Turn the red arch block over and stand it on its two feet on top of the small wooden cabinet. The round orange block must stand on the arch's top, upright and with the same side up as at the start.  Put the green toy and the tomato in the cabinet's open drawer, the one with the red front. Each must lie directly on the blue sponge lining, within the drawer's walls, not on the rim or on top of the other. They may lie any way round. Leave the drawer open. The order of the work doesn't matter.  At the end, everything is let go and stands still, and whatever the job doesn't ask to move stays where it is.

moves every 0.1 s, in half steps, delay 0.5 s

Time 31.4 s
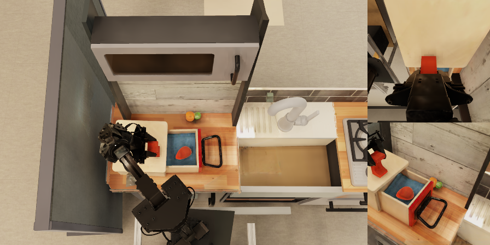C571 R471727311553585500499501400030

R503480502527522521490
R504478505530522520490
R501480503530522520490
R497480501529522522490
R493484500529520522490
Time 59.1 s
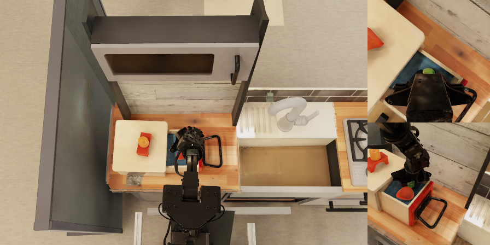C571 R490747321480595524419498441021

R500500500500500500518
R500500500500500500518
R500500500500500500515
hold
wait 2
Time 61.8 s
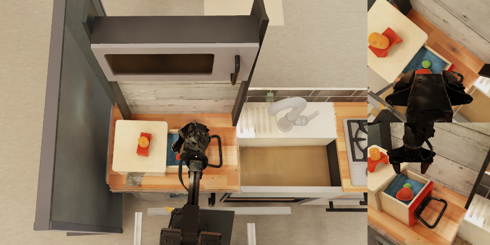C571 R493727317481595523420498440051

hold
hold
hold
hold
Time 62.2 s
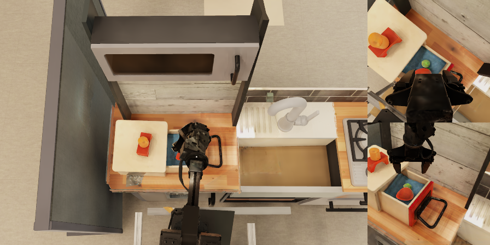C571 R493726317481595524419499441051

hold
hold
hold
hold
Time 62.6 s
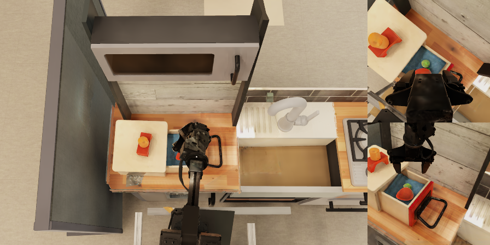C571 R493726317481595524419499441051

hold
hold
hold
hold
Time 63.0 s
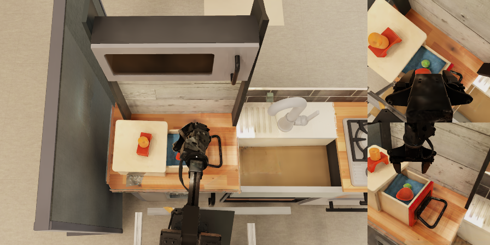C571 R493726317481595524419499441051

done
